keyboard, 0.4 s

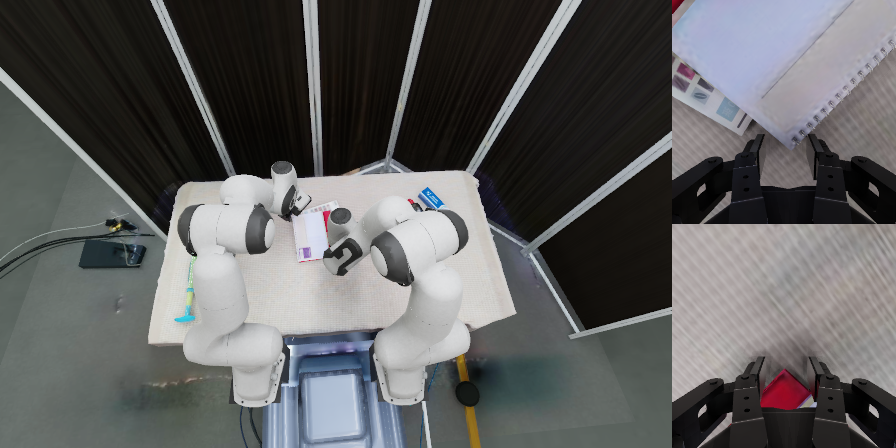R 25 1240 520, 0 100 0, -59 0 -81, 36. L -172 1219 697, 0 100 0, -59 0 -81, 36. Camera 1260, 1 88 47, 100 -1 0

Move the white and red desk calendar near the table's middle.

R> a3 r3 w3 L> d3 s4
